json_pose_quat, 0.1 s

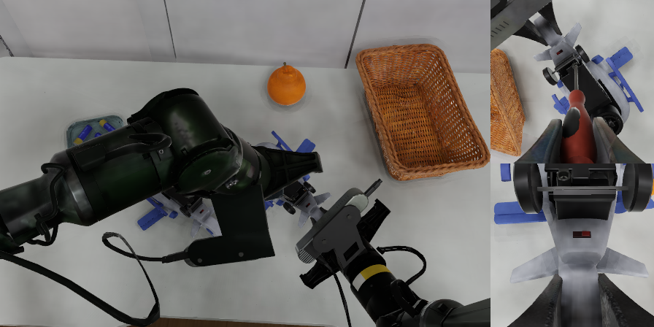R 279 -103 116, 77 38 -51, 62 -63 46, 16. L 253 -10 271, 31 -31 -90, -10 93 -36, 18. Camera 16 0 761, 48 4 -88, 7 -100 0
{"right": {"position": [0.279, -0.103, 0.116], "rotation": [0.027, 0.757, 0.427, 0.493], "gripper": 0.016}, "left": {"position": [0.253, -0.010, 0.271], "rotation": [0.146, -0.078, 0.971, -0.171], "gripper": 0.018}}

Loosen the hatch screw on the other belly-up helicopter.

{"right": {"position": [0.280, -0.104, 0.118], "rotation": [0.026, 0.756, 0.425, 0.498], "gripper": 0.000}, "left": {"gripper": 0.000}}
